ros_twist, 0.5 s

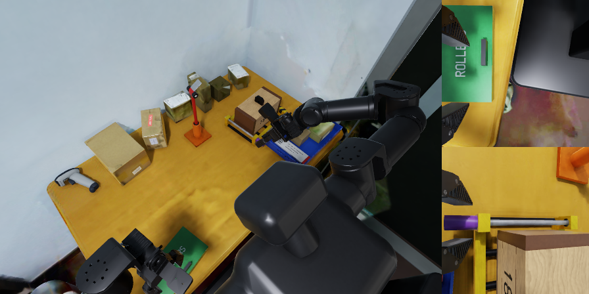R 388 -414 59, 45 4 -89, 7 -100 -1, 49. L 202 241 151, -7 -2 -100, -18 98 -1, 80. Camera 21 188 1002, 41 -38 -83, -68 -73 0

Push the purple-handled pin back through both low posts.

right_twist: {linear: {x: -0.061, y: -0.003, z: 0.132}, angular: {x: 0.00, y: 0.00, z: 0.00}}
right_gripper: {position: 0.050}
left_twist: {linear: {x: 0.000, y: 0.000, z: 0.000}, angular: {x: 0.00, y: 0.00, z: 0.00}}
left_gripper: {position: 0.080}
